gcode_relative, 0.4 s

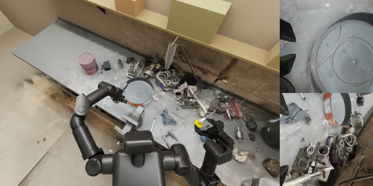R 267 -453 283, 77 26 -58, 36 -93 5, 95. L 540 127 114, 23 -12 -97, -52 -85 -1, 27. Camera -48 -15 1302, 49 -1 -87, -4 -100 -1

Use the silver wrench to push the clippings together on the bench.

T2 G91 G1 X-19.9 Y-39.8 Z10.3 A-0.4 B-1.0 C2.2 S26.8
